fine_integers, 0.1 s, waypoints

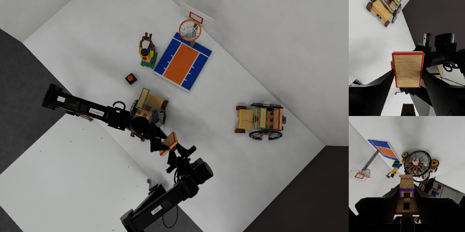R 230 -192 216, 28 80 -53, -90 2 -44, 31. L 216 -162 249, 23 -84 -50, -38 -55 75, 63. Camera 244 -179 1233, 8 7 -99, 71 -70 0
23019,-19196,21609,-16726,13521,4057,3100,21601,-16223,24921,21087,-2803,4774,6298

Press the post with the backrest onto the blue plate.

23032,-19178,21650,-16718,13538,4062,0,21660,-16559,24912,21070,-2867,4719,2216
